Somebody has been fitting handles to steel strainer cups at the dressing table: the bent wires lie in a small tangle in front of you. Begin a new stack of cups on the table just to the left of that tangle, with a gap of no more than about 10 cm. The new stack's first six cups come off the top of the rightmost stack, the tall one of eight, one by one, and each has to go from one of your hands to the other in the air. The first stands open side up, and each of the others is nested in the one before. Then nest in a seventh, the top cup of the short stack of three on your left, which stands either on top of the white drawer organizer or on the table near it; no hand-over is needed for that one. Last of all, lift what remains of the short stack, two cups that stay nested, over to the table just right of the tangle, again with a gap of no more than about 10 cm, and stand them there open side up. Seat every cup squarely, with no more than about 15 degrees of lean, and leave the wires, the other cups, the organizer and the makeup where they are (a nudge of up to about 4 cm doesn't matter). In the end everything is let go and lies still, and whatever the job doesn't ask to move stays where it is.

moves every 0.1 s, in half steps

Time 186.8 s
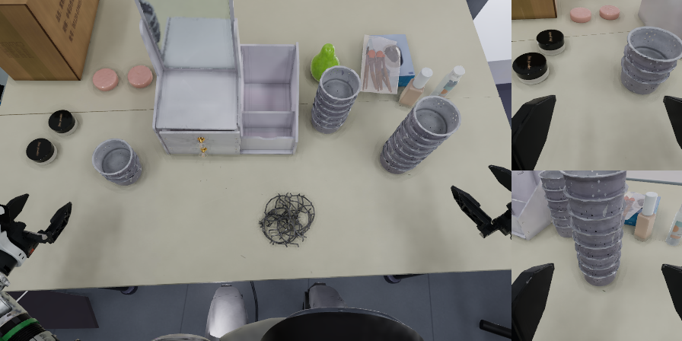C568 R588636300456526586589504545080e586632225 L409649298522538590597495478080e437629230

R499476514496504504460
R498452528492510506460
R493420550485516513472
R489404561481520517491
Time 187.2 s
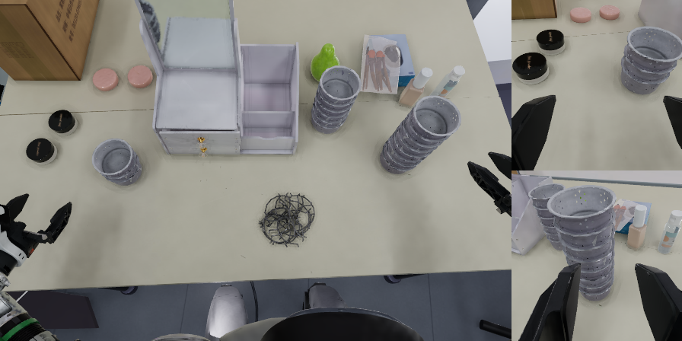C568 R588626307461529588592508538039e589627231 L409649298522538590597495478080e437629230

R490418563469522518500
R491450559457520518500
R495484552449518513500
R497506544446516509500
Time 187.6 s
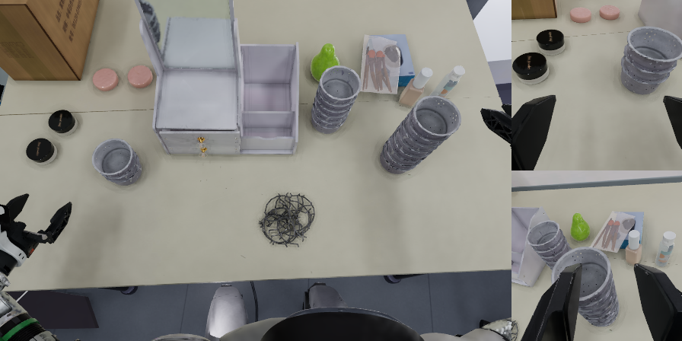C568 R586611318467539586594518528039e591614247 L409649298522538590597495478080e437629230

R500534534444512507500
R506534528450512501500
R511538517460510498500
R509530512470508498500
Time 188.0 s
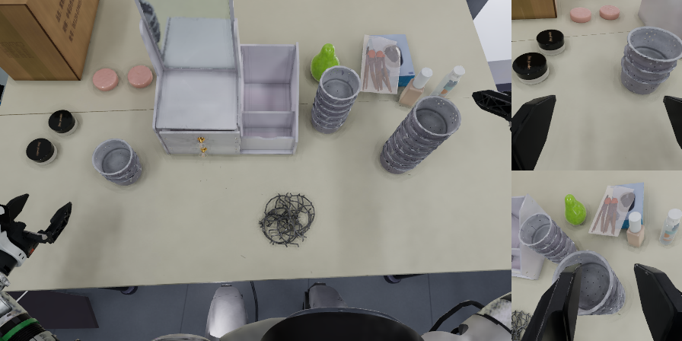C568 R585613325471560574595527516039e586600258 L409649298522538590597495478080e437629230

R506522504482504499500
R504514502492502500500
R502506500
hold
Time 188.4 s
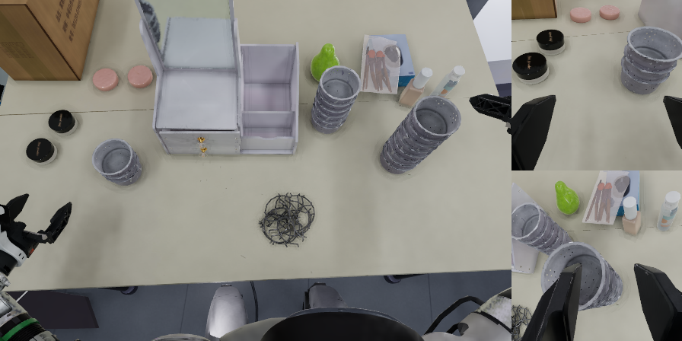C568 R586616325472565571595528512039e585599260 L409649298522538590597495478080e437629230

R496492502
R496492502
R496492502
R496494502
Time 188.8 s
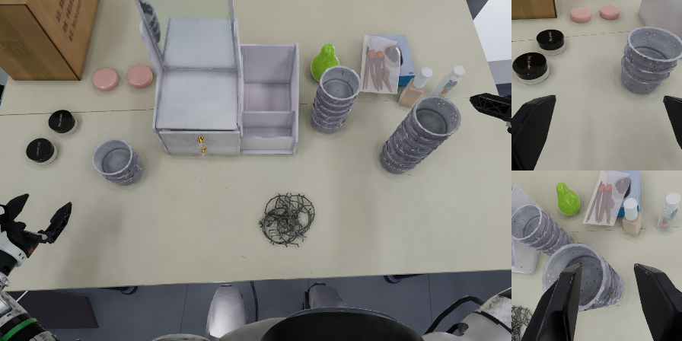C568 R586616325472564571595528513038e585599260 L409649298522538590597495478080e437629230

R496496502
hold
hold
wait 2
R490522509
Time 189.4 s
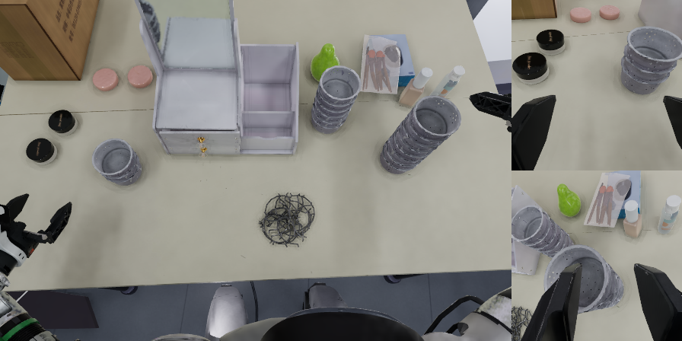C568 R585616326472564571595527513038e585600260 L409649298522538590597495478080e437629230

R485540515
R479544515
R483528513
R486522509
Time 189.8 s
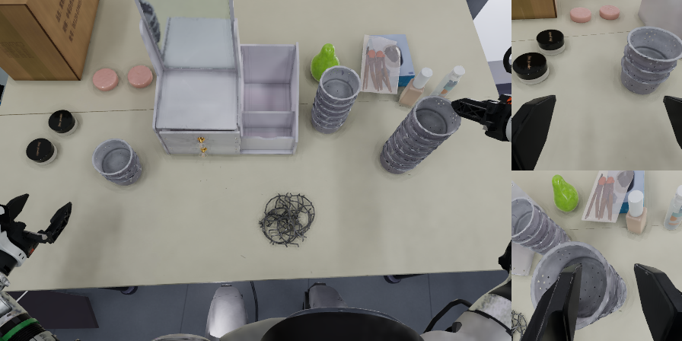C568 R583624328472565571595527512038e584605261 L409649298522538590597495478080e437629230

R490520507
R492510504
R494508504
R494512504e504500496
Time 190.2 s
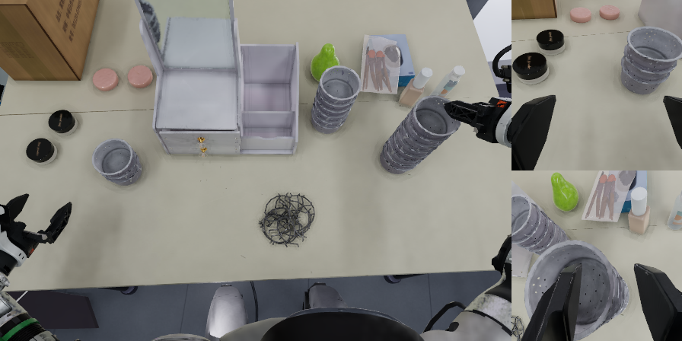C568 R581626329472565571596527513038e584608261 L409649298522538590597495478080e437629230

R494516504e504502494
R492518502
R494520502
R494516500
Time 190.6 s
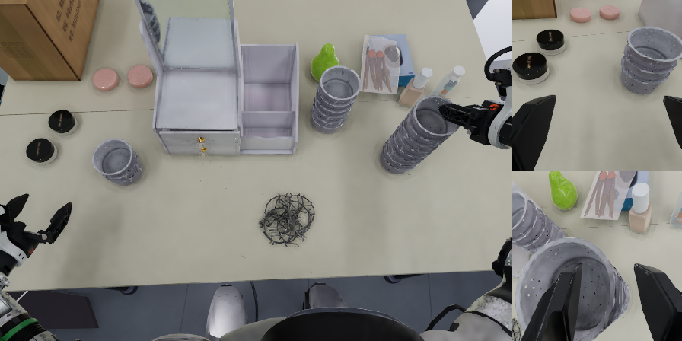C568 R581629329472565571596527513038e585609260 L409649298522538590597495478080e437629230

R494506500
hold
hold
hold
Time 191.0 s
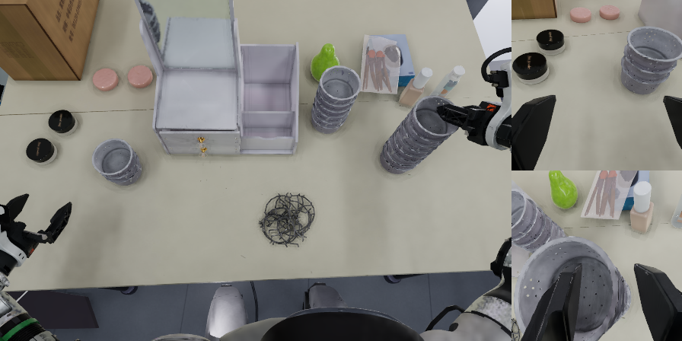C568 R580630329472565571596526513038e585609260 L409649298522538590597495478080e437629230

hold
hold
hold
hold
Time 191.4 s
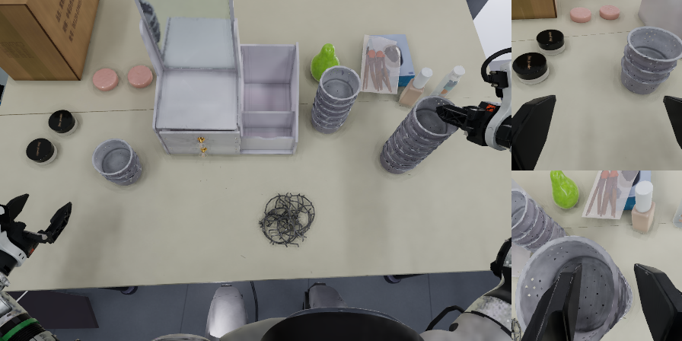C568 R580630329472564571595527513038e585610260 L409649298522538590597495478080e437629230

R502500500498500498461 L524494505500502500460
R502500500498500498461 L548486507502506498460
R502500500498500498476 L585472515506512498464
R506504498498502498494 L608460524508514496483
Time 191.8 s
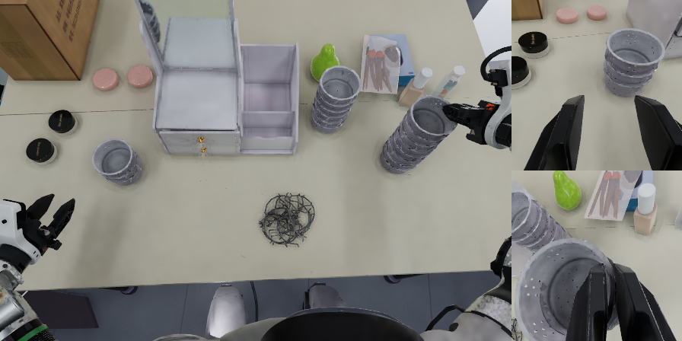C568 R579629330471564571595527514007e585609260 L418648299526538589597494474034e438631226

R504498498498502500494 L620456525508516496493
R504492500498502500494 L622458523508514496500
R502484500 L619462519506514496500
R502474500 L621464517506514496500
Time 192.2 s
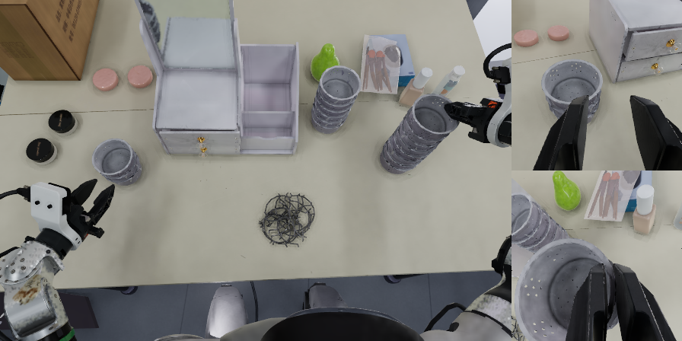C568 R580627330471565571595528513007e584608261 L438641303534535588594494466030e441635223

R502466498 L621464517504516496500
R502460498 L623468517504516494500
R498456496502500500494 L623472515502516494500
R494458494 L625476513502516494500
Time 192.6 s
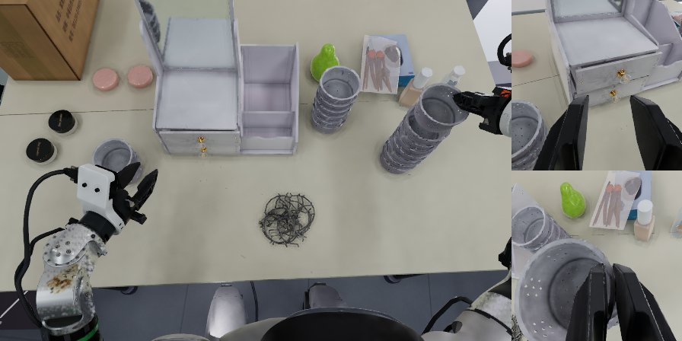C568 R579620329471564572595527514007e584605261 L459634307542530586591494458030e442638230

R459474480518500501494e515538479 L625480511498518496500
R426490466534498502494e511604475 L625482513498516496500
R383496455546490507494 L625492511492518498500
R377466459560490507494 L627500509488520501500e525500589
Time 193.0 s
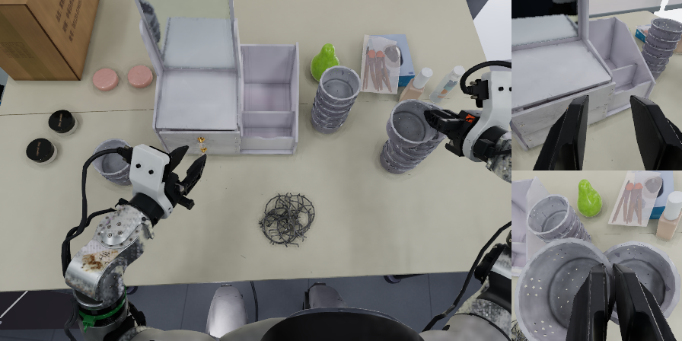C568 R566624324470554579595526518006e583621258 L480628311549527583587494451030e447641245

R392484462550494501494 L629510507484522505500e519482583
R392514464536492496494e470584458 L629512509482520505500
R392532476522490493494e474558463 L631512513482520503500
R385552481510486491494 L631518511478520505500
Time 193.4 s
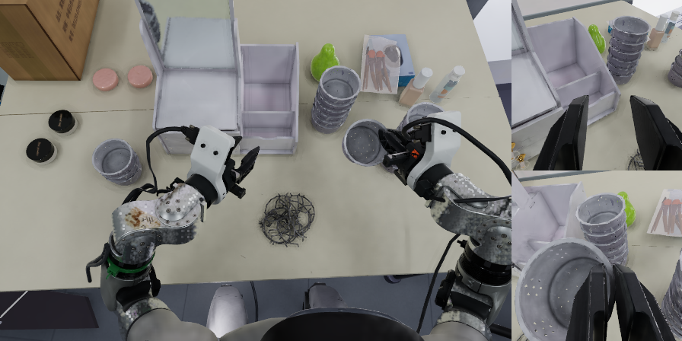C568 R547629318466539586594521528006e576636252 L501627313557534575581494442030e452637260

R393558490501486490494 L617526509476518507500e548470573
R409560493497486488494 L605522508478516509500e548468561
R436548496495490490494 L576520506484512507500
R452536497496492494494 L558512503488508505500
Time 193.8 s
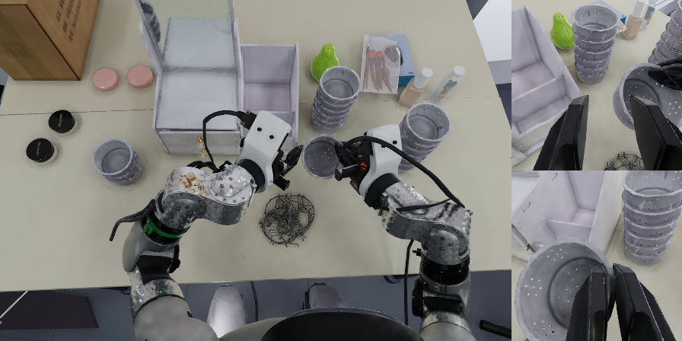C568 R533638317462542583593516534006e569642252 L517630315561544566576491436030e459633270

R472518498 L530506502494504502500
R486508497 L518498501
R492504498 L510496499
R494502498 L508492500
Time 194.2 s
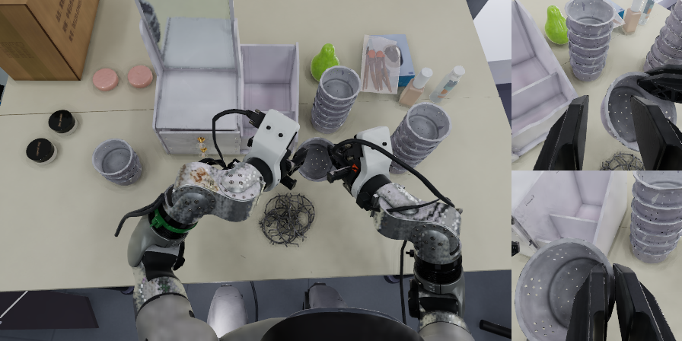C568 R531639316462543582592515535006e568642252 L519632315560547565576491436030e461632272

R494502498 L508492500
R494502498 L508492500
R496502498 L506492500
L504496500
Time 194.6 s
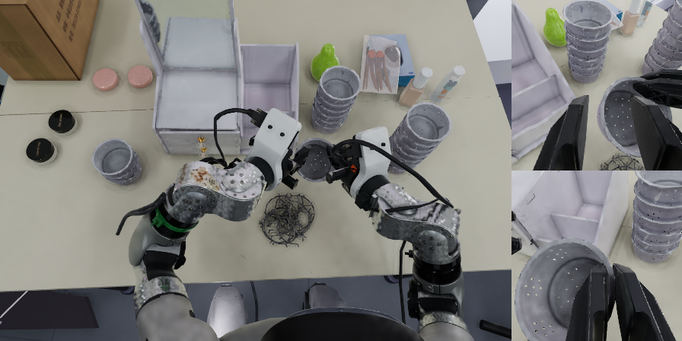C568 R531640316462543582592516535006e568642252 L520631315561546565576490435030e461632272

hold
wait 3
L502508506502500502500
L505518510502500504500
L507532514
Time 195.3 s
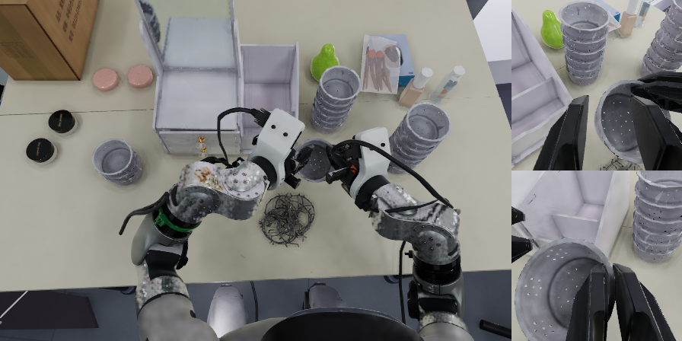C568 R531639316461543582592516535006e568642252 L521631316562545564575491434030e462632272

L507540516
L509538516
L509534516
L507528512
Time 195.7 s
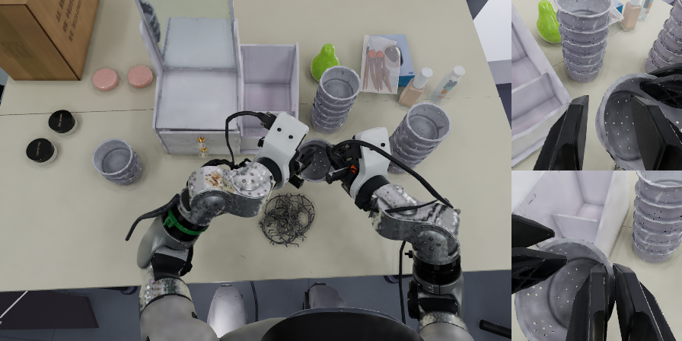C568 R531639316461543582592516535006e568642252 L523638318561546564575492434030e464635271

L504522508
L500512504
L500508502
L498504500
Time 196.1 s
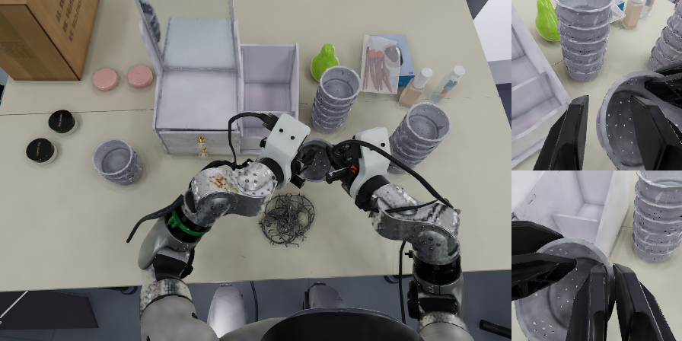C568 R531639316461543582592516535006e568642252 L524640319561546564575492435030e464636270

L498504500
L498504500
hold
hold
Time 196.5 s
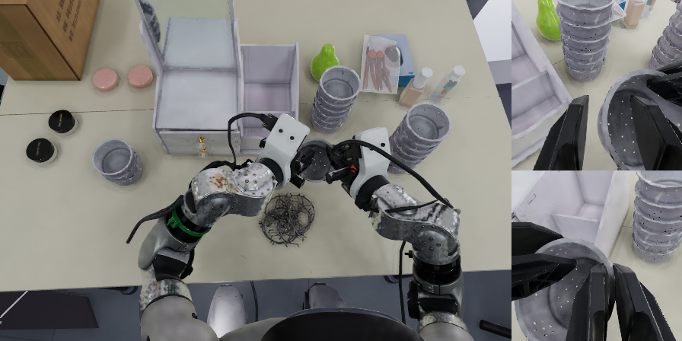C568 R531639316461543582592516535006e568642252 L524640319561546565576492435030e464636270

L500500500500500500470
L500500500500500500470
L500500500500500500484
L498500500500498500490
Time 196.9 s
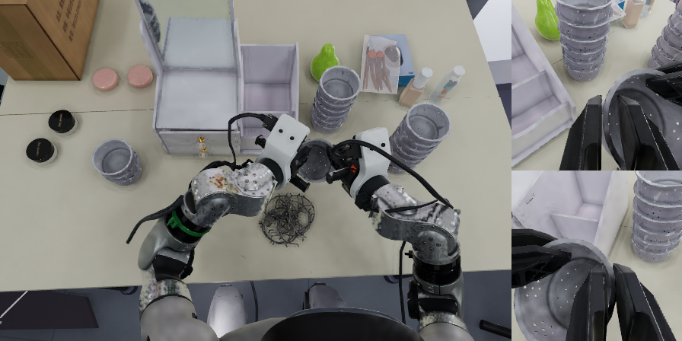C568 R531640316462543582592516535007e568643252 L524640318561546564575492435011e464636270

L498500500500498500490
L500500500500498500490
hold
hold
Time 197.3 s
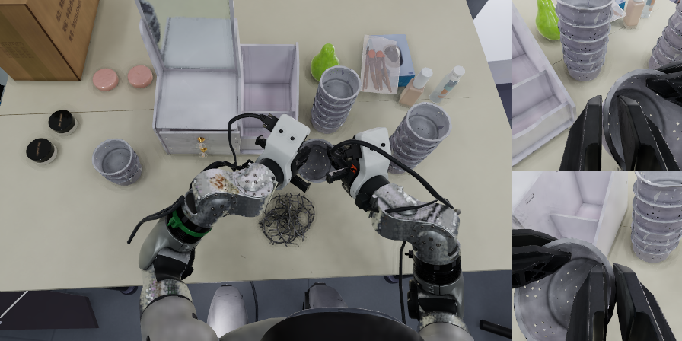C568 R531640316462543582592516535007e568643252 L524640318561546565576492435011e464637270

hold
hold
R498498500500500500524
R498498500500500500524
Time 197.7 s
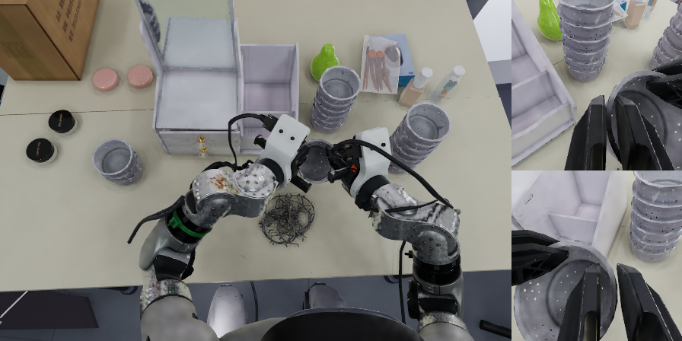C568 R531639316462543582593515535020e568643252 L524640319560546565576492436007e464637270

R498498500500498500517 L500500500500502500494
L502500498500504500494
L500500500500502500494
hold
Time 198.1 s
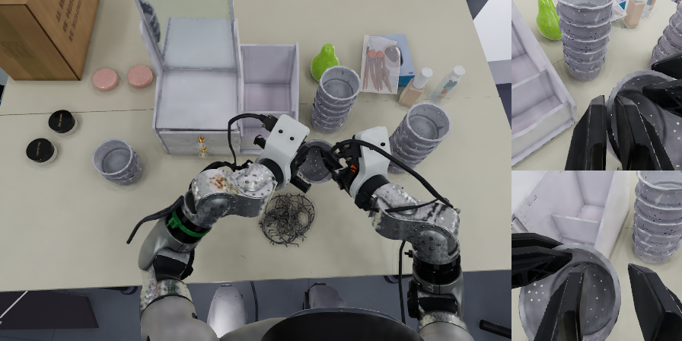C568 R530639316461543582592516536029e568642253 L524640319560546565576492435007e464637270

hold
R506490494
R511478489
R517460481
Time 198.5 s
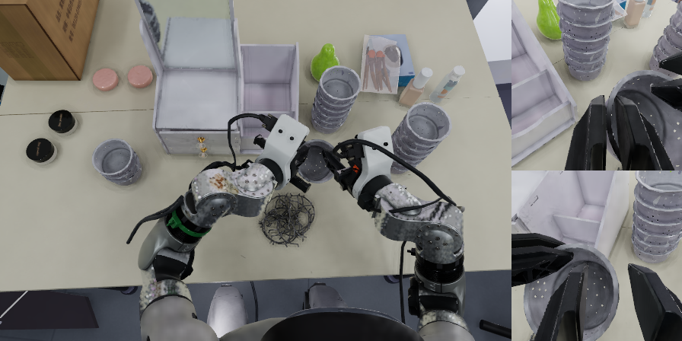C568 R531637315461543582592515535029e569641253 L524641319560546565576492435007e463637269

R520448473
R523448475e546464503 L478506495500500496494
R525454479500502502500e554458495 L455514489498498494494
R552462501498510506500 L427522482495498490494
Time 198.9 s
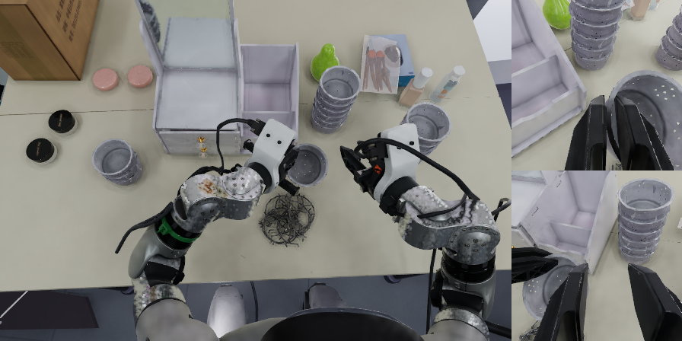C568 R537629312464543583593513534029e576635254 L518644317560548564576489436007e459637266

R573468516497512512500 L419520477495500486494
R604470534495520512500 L407526477491498488494
R612472538495520510500e541456482 L409524477489500491494
R618478539492522508500e539450486 L411528477482502495494
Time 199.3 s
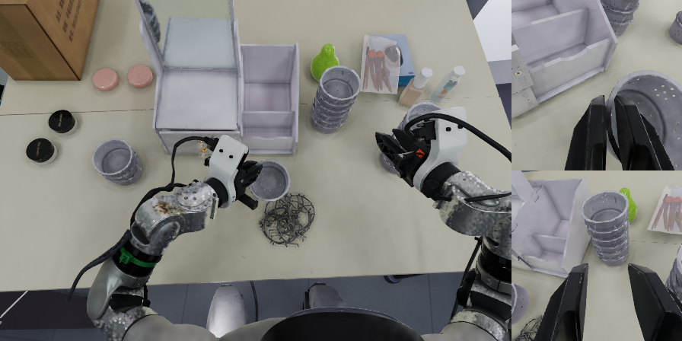C568 R553624316468544584595519526029e583628252 L501651312562551560576480439007e446636254

R625478541490524507500 L407534479478502499494
R620488539482520509500 L417538483474502501494
R624496537474518505500 L425538484474502505494
R612508530468516504500 L445526491480502505494
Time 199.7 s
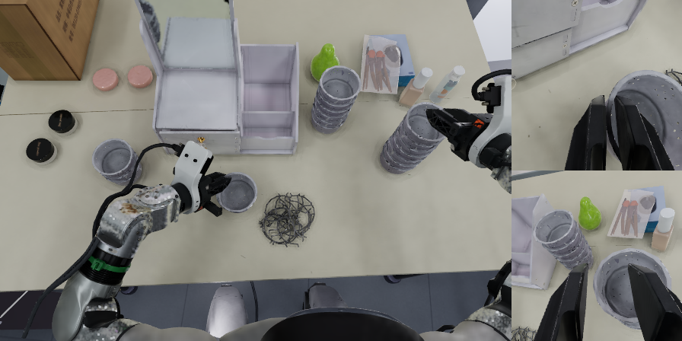C568 R572620324474551582596525515029e587617254 L487658309561560551576473441007e440631248

R597520521464512500500 L459522490484500505494
R573528512470510500500e501430510 L480516493490500503494
R558528505476510497500 L490508497
R532524502486506499500 L494504496
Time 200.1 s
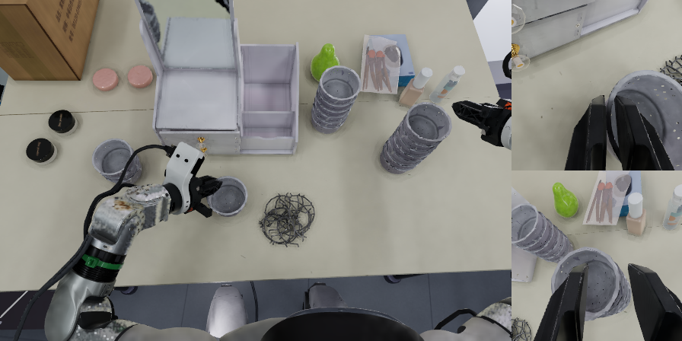C568 R582622326476563573596527508029e587605256 L484660308561564547576471442007e439629248

R520514501494504498500 L496502498
R514504499 L496500498
R512498499
R510498499
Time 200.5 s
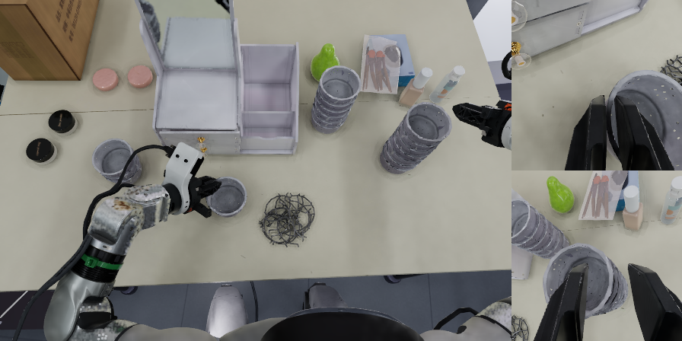C568 R583624326476565572596527506029e587604257 L483660308560564547576471442007e439629248

R508496502
R506496502
R504496502
R502496500
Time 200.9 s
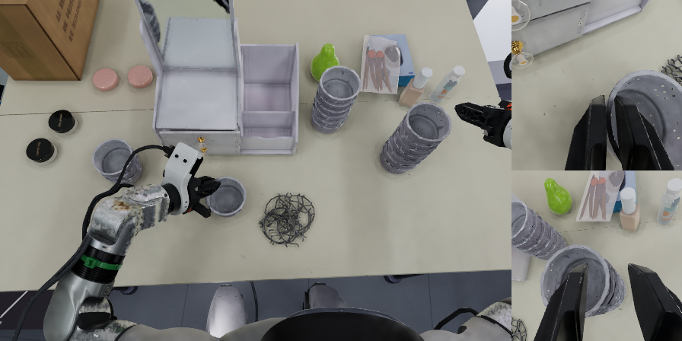C568 R584624326477565573596527506029e587604256 L483660308560564547576471442007e439629248

hold
hold
hold
hold
R494520504498500500508 L502522502
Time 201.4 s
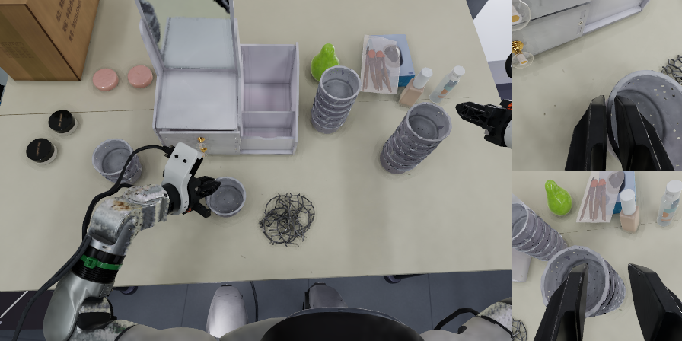C568 R584624326478565573596527505031e587605256 L483660308560564547576471442007e439629247

R486534509498502500508 L502538502
R483534513500500500505 L500544504500502502494
R481522513 L498536502
R485518511 L498526502
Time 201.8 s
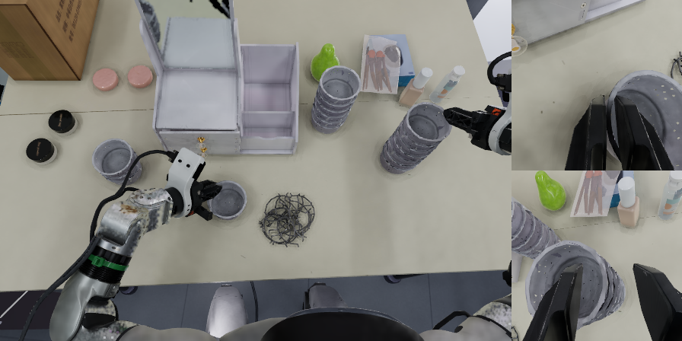C568 R583630328479566572597526504037e587608257 L483666308560565546576471442007e440631247

R484518509 L500520502
R486508507 L500514502
R488506505 L502510500
R488510505 L502506500
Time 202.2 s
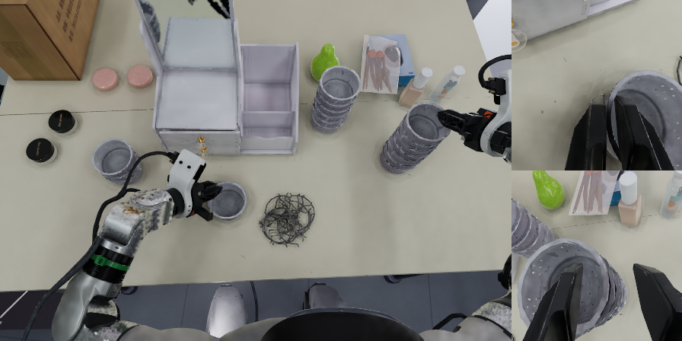C568 R582632328480566573597526504037e587610257 L483668308560565547576471442007e440631247

R486512505
R486512507
R488510507
R488504505
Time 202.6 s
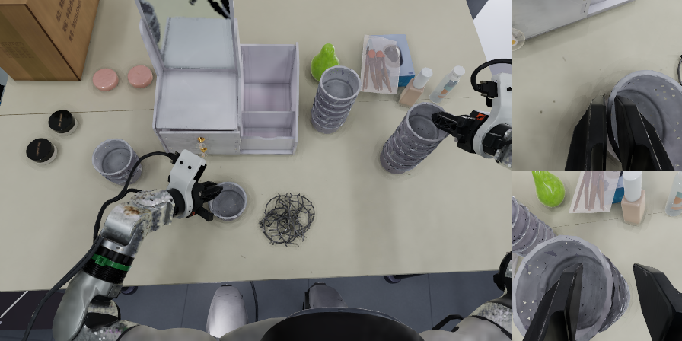C568 R581635329479565573596526504037e586612257 L483668308560565546576471441007e440632247

R492500502
R494500502
R492500502
R492500502
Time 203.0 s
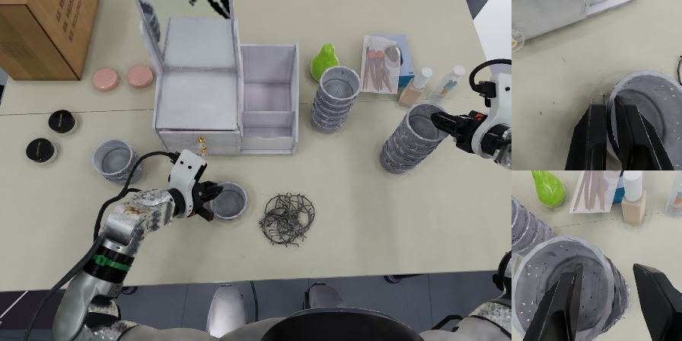C568 R580635329479565573596526504037e586612257 L483668309561565546576471441007e440632247

R494498500
R496500500
hold
hold
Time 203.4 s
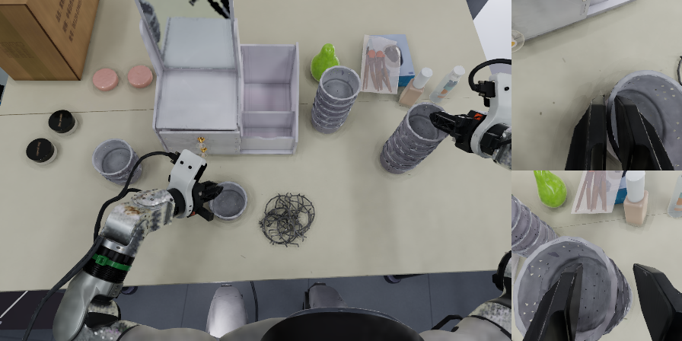C568 R580635329478565573596526505037e586613257 L483668309561565546576471441007e440632247

hold
R500500500500500500462 L500500500498500500524
R500500500500500500462 L500500500498500500524
R500500500500500500476 L500500500500500500518
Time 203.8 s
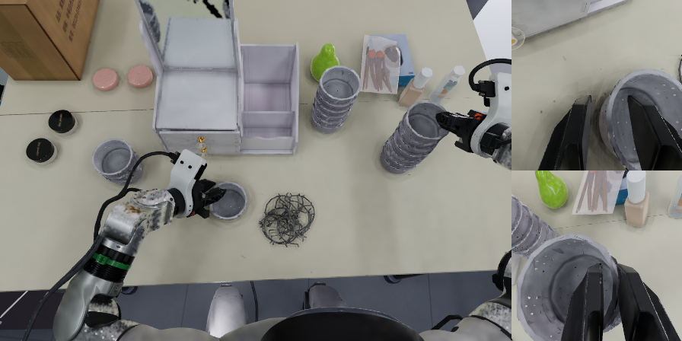C568 R580635329478565573596527505010e586613257 L483669308560565546576471442028e440632247

R500502500500500500490
R500502500500500500490
R500500500500500500490
R500500498
L496486498
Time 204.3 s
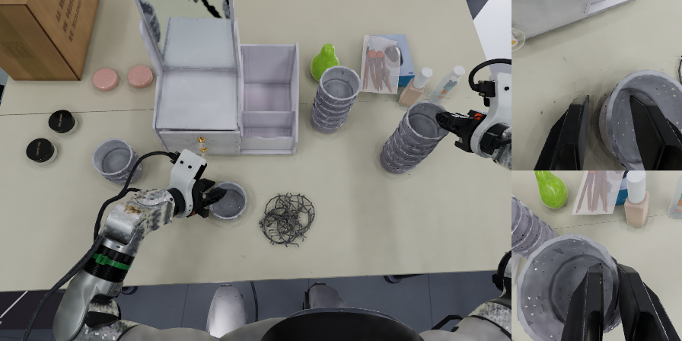C568 R580635329478565573596527505010e586613257 L483668309560565546576472441030e440631247

L490472499
R502496500 L482454497
R502490500 L480442497
R502482500 L486444497
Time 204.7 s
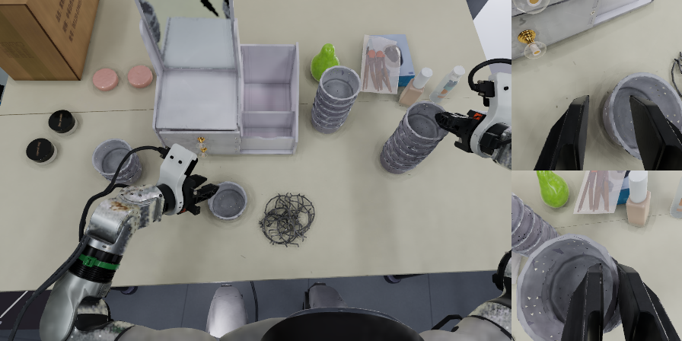C568 R579635329478565573596527506010e586612257 L479662308559566547577473442030e438627247

R504474500 L494452498
R504462500 L514448503508500496500
R504458500 L531440508514498493500
R498454496 L549436511518498491500
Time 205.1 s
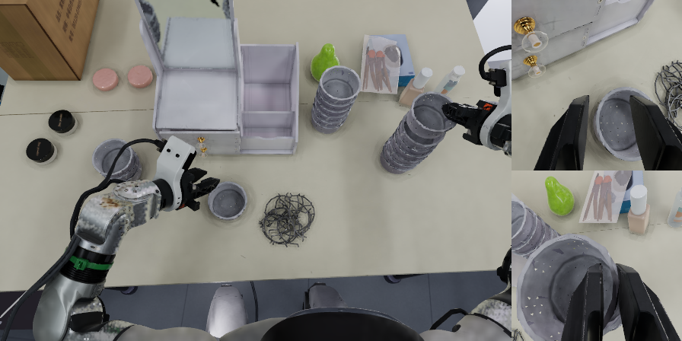C568 R579628330478564574596527506010e586609258 L481654309560563549576473441030e437625247

R496456494500502500490 L559438511520498491500
R463470480516498501490 L563442508522498491500
R432480468532496502490 L563442508522498493500
R400484460546490501490e511600443 L565444510520498493500
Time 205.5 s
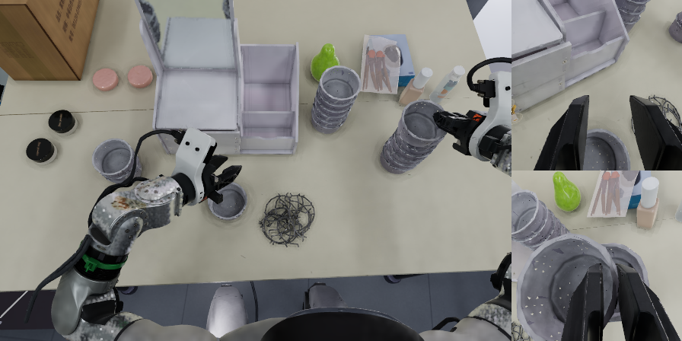C568 R573628325478560577596525508010e586616255 L493642312562552559576479439030e441629252

R392470462554492501490e497594446 L565448510520500495500
R386484468548488499490 L568460506516502495500
R380502471538486500490 L569462508516500497500
R389522480524484493490 L575468508512500499500
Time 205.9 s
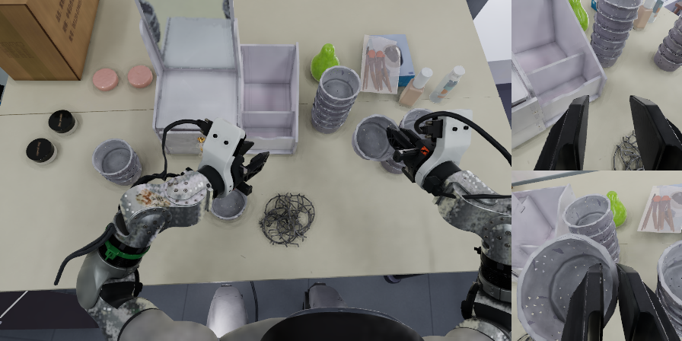C568 R552628319469539587594524523010e583632248 L505634314563542565576484437030e447631260

R393542484511484487490 L577476510508502504500
R403552491499484486491 L571492508502502508500
R411554493495484486491 L563508508497502512500
R436542498495488488491 L544514507495500512500
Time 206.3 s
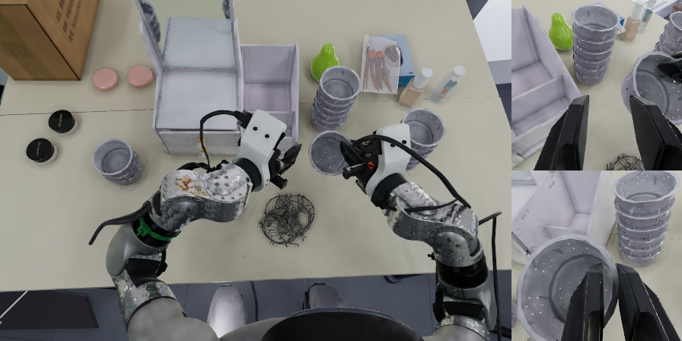C568 R535636316463541583593518533010e576638251 L517631316562542566575489435030e455631269

R454532497495490490491 L532514506495502510500
R476518499498496494491 L520526507496502506500
R490510501 L519534511e526522501
R498506502 L517536515e524526497
